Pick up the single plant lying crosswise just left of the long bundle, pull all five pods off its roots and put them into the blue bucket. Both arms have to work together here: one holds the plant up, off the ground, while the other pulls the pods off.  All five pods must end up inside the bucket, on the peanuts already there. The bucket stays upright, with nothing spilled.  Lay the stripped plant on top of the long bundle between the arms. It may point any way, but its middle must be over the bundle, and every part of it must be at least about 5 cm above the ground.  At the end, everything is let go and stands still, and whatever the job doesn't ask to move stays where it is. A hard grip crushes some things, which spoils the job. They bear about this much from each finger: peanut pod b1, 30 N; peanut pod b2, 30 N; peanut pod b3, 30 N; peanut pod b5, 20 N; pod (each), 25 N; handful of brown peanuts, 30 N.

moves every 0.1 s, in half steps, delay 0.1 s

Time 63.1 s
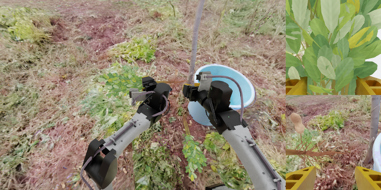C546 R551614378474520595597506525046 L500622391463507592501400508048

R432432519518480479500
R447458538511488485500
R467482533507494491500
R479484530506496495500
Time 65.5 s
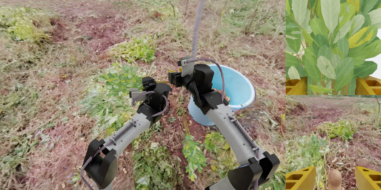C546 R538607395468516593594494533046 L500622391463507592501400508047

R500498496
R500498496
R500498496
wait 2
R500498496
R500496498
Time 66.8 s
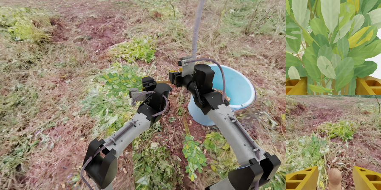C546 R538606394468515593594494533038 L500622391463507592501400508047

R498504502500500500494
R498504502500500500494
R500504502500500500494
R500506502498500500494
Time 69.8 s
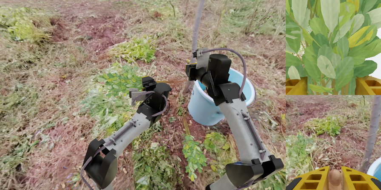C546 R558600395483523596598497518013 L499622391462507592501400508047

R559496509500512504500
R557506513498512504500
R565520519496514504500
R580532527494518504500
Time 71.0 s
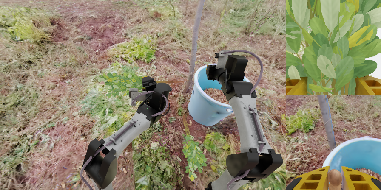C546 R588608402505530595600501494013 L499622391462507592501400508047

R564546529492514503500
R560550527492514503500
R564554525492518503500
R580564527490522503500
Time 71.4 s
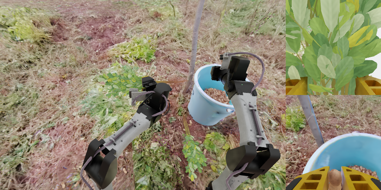C546 R597614406511533594599502487013 L499622391462507592501400508047

R564558523490518503500
R563568519488520503500
R561572517488520503500
R569584516484524503500
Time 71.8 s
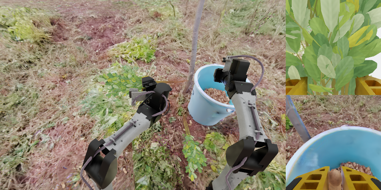C546 R604622409518537591598503480013 L499622391462507592501400508047

R567598513473520506500
R559604509465514507500
R548586504469508508500
R540566503475506506500
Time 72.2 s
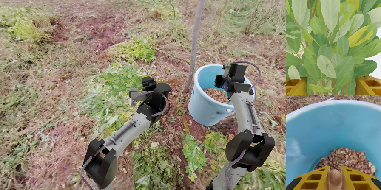C546 R612640409522555581596503472013 L499622391462507592501400508047

R530554500477504506500
R526550500477502506500
R520562500477502506500
R516570497475502506500
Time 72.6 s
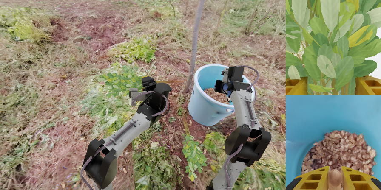C546 R614651408520568571595502470013 L499622391462507592500400508047

R513576493473500508500
R511582493471500508500
R510580495473500508500
R510576495475500508500
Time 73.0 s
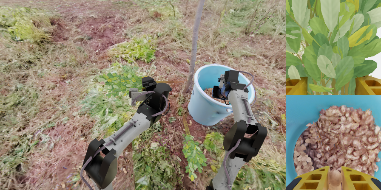C546 R614666405516581557595502470013 L499622391462507592500400508047

R510576495475500508500
R511578493473500508500
R512574495475502506500
R514552499484502505500
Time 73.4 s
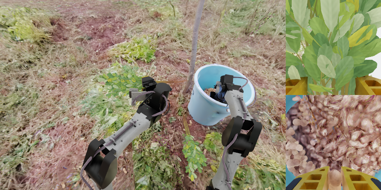C546 R613680402512590542595501470013 L499622391462507592500400508047

R514540501488502503500
R514532501490502503500
R514532501490502503500
R514534501490502503500
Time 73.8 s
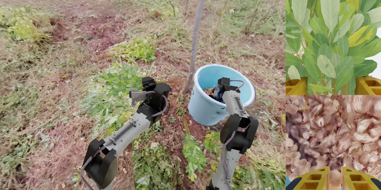C546 R612687401510593535595501470013 L499622391462507592500400508047

R514528503492502503500
R514522503494502502500
R514518503494502502500
R514518503494502502500
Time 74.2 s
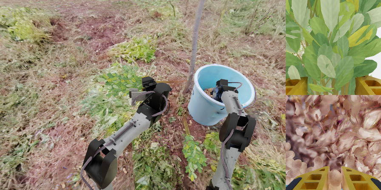C546 R612691400509595530595501470013 L499622391462507592500400508047

R514520503494502502500
R514520503
R514514503
R514508503
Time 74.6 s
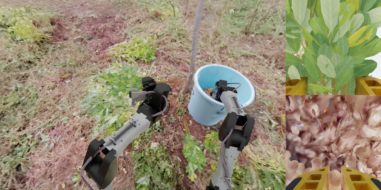C546 R612693400508596528595501470013 L499622391462507592500400508047

R514508503
R514508503
R514508505
R514506505
R510502505
R506496502
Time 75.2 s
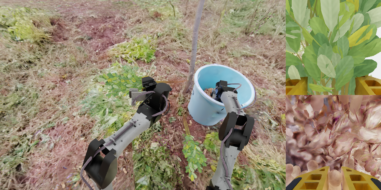C546 R614695400508596527595501469013 L499622391462507592501400508047

R502494502
hold
hold
hold
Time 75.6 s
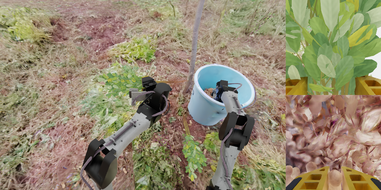C546 R614694401509596528595501468013 L499622391462507592501400508047

hold
R500496498498498502532
R498492500498498502532
R501464508510500497516
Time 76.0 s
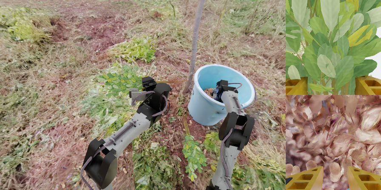C546 R614693400508596527595500469044 L499622391462507592501400508047

R501440514523500494500
R503402518535500491500
R501366512543500487500
R501342510549500486500
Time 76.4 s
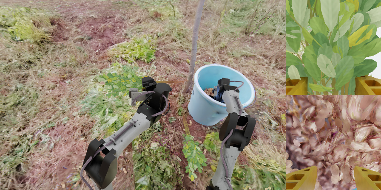C546 R615684405512591540595501469044 L499622391462507592501400508047

R501342510549500486500
R499356508545500488500
R500368506543500487500
R496376502543500487500
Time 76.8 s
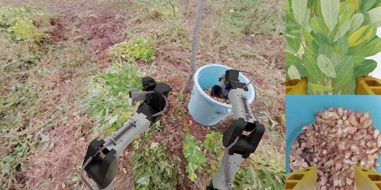C546 R617659410519574564595502469044 L499622391462507592501400508047

R490376497543498487500
R479384488543498487500
R469394483545498488500
R450408468539496493500
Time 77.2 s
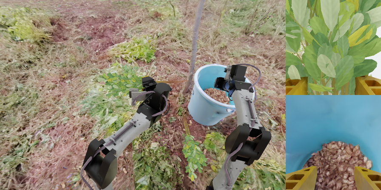C546 R617640411524552582595503470044 L499622391462507592501400508047

R429418458534490501500
R414438451525486508500
R410454447519484516500
R408468444513482519500
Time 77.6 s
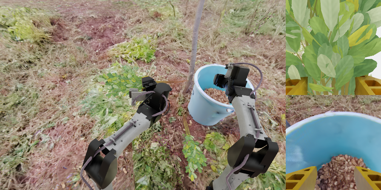C546 R608629405520539590597506475044 L499622391462507592501400508047

R431480462509486517500
R429490460509486517500
R421500454509486517500
R408504444509482519500
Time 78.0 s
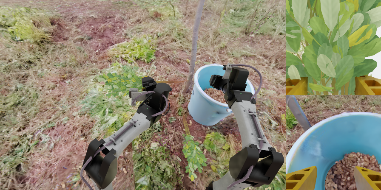C546 R598628400512538592597513482044 L499622391462507592501400508047

R429494456509486515500
R431494454509488515500
R426502450509488515500
R412508443507484517500
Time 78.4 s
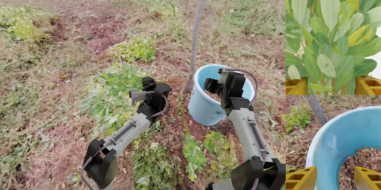C546 R588627394503534594597520489044 L499622391462507592501400508047

R435502455507488515500
R437500455507490515500
R430508450507488515500
R416512443507486517500
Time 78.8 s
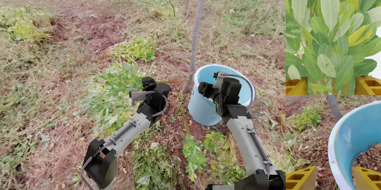C546 R577627388495531595597525497044 L499622391462507592501400508046

R441506455505492512500
R441506457505492514500
R437514459507492515500
R422520452507490517500
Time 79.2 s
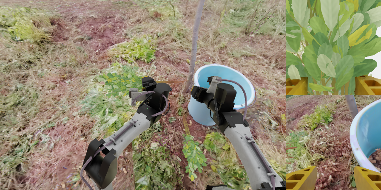C546 R566627382486527595595531506044 L499622391462507592501400508046

R447516462503494512500
R447516466503496512500
R440518469505496514500
R423526464505490516500
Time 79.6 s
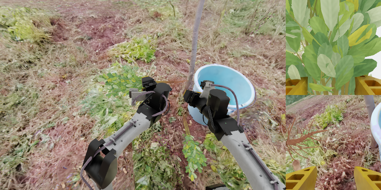C546 R554628377478522595593535513044 L499622391462507592501400508046

R422528472505490518500
R422528478505492518500
R435528483503494514500
R447538512499498510500
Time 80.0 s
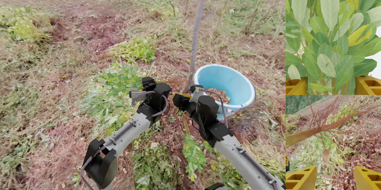C546 R540628374468514594588542523044 L499622391462507592501400508046

R457544535496502506500
R469546534494502504500
R477530530
R486504527502502506500
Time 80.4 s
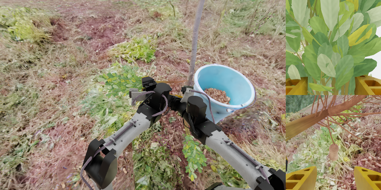C546 R535635380468517593588543523044 L499622391462507592501400508046

R488500529
R490490523504502506500
R491484517505500506500
R493482513505500506500
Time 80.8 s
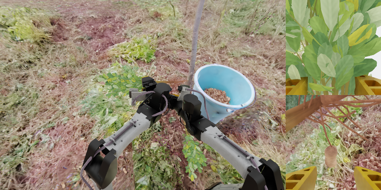C546 R533638385468518593588543522044 L499622391462507592501400508046

R493484513506500504500
R493486515504500504500
R495484516504500504500
R497484516506500504500
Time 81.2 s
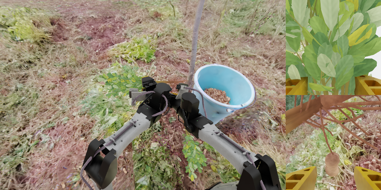C546 R532638388468518593588543522044 L499622391462507592501400508046

R499484510506500504500
R500486504504500504500
R498484500506500504500
R498482500506500504500
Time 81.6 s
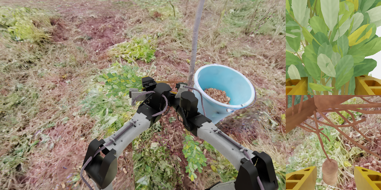C546 R532638389469518593588543521044 L499622391462507592501400508046

R498484498504500504500
R498486498
R498486498
R498488498
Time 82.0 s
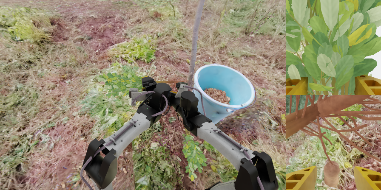C546 R532637389468517593587543522044 L499622391462507592501400508046

R498490498
R498492498
R498494498
R500496498
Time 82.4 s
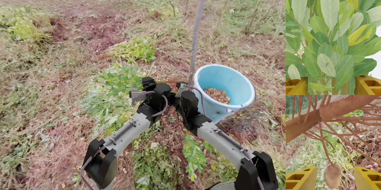C546 R532637390468516593587544522044 L499622391462507592501400508046

R500496498
R500496498
R500496498
R500496498
hold
R500496498
R502496498
hold
R500496498
R500496498502500500495
R500498498502500500495
R500498498500500500494
R500504500500500500494
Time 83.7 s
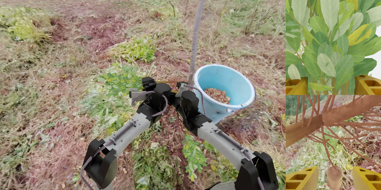C546 R532635389468515594587545522038 L499622391462507592501400508046

R500506500498500500494
R500506500498500500494
R500506500498500500494
R500506500498500500494
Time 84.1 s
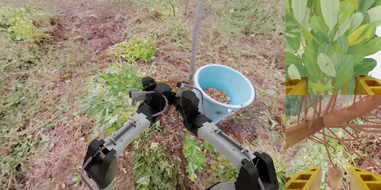C546 R532635389468515594587545522029 L499622391462507592501400508046

R500506500498500500494
R500506500498500500494
R500506500498500500494
R500506500498500500494
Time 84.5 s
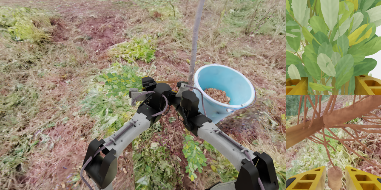C546 R532635389468515594587545522020 L499622391462507592501400508046

R500506500498500500494
R500506500498500500494
R500506500500500498494
R500504500
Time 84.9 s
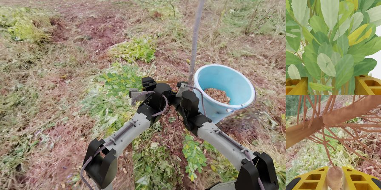C546 R532635389468515594586545522013 L499622391462507592501400508046

R500506500
R500504500
R500504500500500498507
R496510500
R490516497
R488524497
R484532495
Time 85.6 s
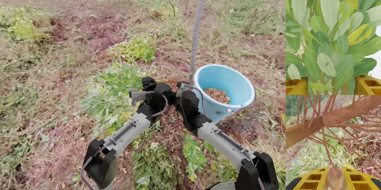C546 R532635389469514594586545522013 L499622391463507592500400508046

R480540494
R476548494494498498500
R474556494494496498500
R471562492492496497500
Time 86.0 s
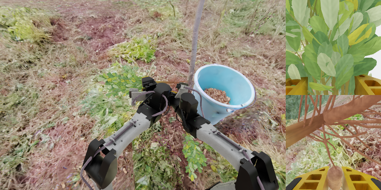C546 R531636389471510595587545522013 L499623391463507592501400508046

R469568491490494495500
R472562496490496495500
R504544478492502495500
R525534458490508495500
